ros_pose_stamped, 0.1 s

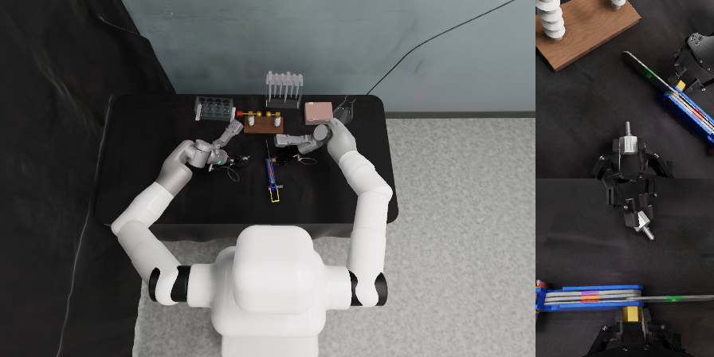R 501 -31 23, -12 71 -69, 99 16 -1, 21. L 490 108 41, 28 -52 -81, -60 -75 28, 21. Camera -6 10 1245, 33 -1 -94, 2 -100 1
right_pose: {position: {x: 0.5008, y: -0.0305, z: 0.0227}, orientation: {x: -0.597, y: -0.700, z: -0.251, w: 0.300}}
right_gripper: {position: 0.0213}
left_pose: {position: {x: 0.4903, y: 0.1079, z: 0.0414}, orientation: {x: 0.910, y: -0.278, z: 0.218, w: 0.218}}
left_gripper: {position: 0.0211}

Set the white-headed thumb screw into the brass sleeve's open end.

right_pose: {position: {x: 0.5010, y: -0.0305, z: 0.0226}, orientation: {x: -0.597, y: -0.700, z: -0.251, w: 0.299}}
right_gripper: {position: 0.0000}
left_pose: {position: {x: 0.4912, y: 0.1024, z: 0.0395}, orientation: {x: 0.882, y: -0.338, z: 0.205, w: 0.258}}
left_gripper: {position: 0.0000}
